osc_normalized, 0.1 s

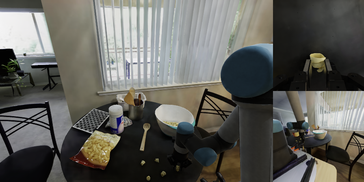R 325 163 33, 1 0 -100, -48 -88 0, 18. Camera -97 527 744, 88 -25 -41, -27 -96 0

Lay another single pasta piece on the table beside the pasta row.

[0.000, 0.000, 0.000, 0.000, 0.000, 0.000, 0.58]
